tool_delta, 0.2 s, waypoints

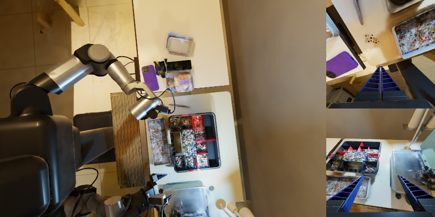R 26 877 -341, 78 59 18, 21 1 -98, 103. L -89 982 56, -1 100 0, -24 0 -97, 5. Camera 1039, 0 100 5, 100 0 0

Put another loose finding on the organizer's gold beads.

L501500490500501500498
